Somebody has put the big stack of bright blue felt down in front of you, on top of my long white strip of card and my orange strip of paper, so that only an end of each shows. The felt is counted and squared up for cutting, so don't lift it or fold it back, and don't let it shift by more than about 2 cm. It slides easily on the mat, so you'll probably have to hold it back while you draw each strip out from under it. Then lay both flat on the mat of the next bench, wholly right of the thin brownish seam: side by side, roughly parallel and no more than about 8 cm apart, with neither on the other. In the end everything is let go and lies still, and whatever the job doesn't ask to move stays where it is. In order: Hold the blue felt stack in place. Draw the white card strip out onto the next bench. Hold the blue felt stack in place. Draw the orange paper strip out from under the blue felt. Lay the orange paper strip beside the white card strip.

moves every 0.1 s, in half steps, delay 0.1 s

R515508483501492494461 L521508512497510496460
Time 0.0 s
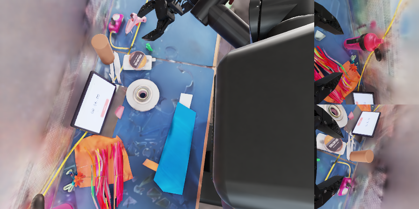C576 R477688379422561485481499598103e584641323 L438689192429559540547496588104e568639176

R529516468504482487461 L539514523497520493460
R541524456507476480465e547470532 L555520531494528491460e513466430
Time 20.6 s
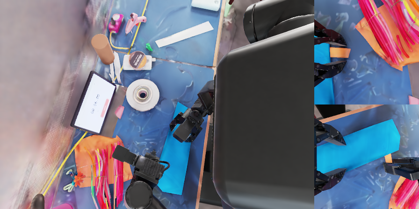C576 R523731274476593471422500563070e606629318 L490732243497600502542499591046e530647179

hold
hold
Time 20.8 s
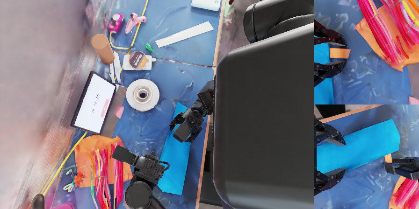C576 R523731274476593471422500563070e606629318 L490732243497600502542500591046e529646179

hold
hold
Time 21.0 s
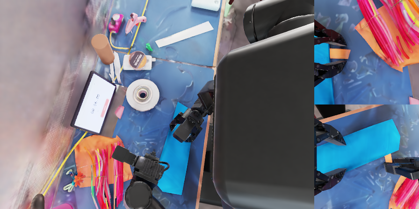C576 R523731274476593471422499563070e606629318 L490732243497600502542500591046e529646178

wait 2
L500500500500500498479
L500500500500500498479
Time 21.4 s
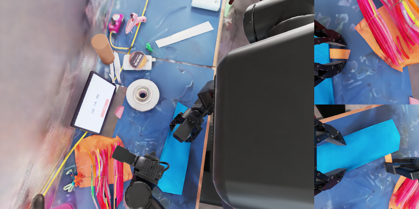C576 R523731274476593472422499563070e606629318 L489732243497600501542500591044e529646178

L502502502500500500483
L507500503502500500492
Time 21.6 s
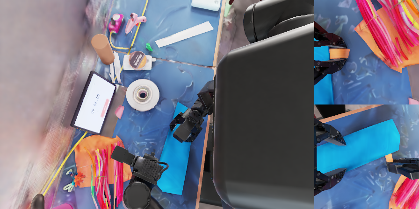C576 R523731274476593472422499563070e606629318 L489732242497600501542500591032e528646178

L507500503502500498495
L508496500502500498495
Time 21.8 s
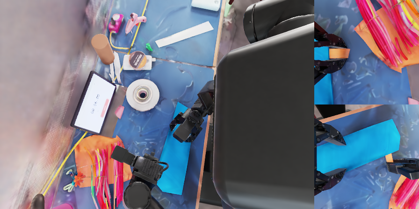C576 R523731274476593472422499563070e606629318 L489732242497600501542500591031e529646178

L506496499500500498495
L502498500500500500505
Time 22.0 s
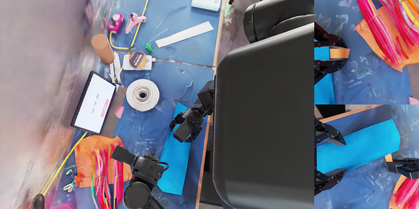C576 R523731274476593472422499563070e606629318 L489732242498600501542500591031e529646178

hold
hold
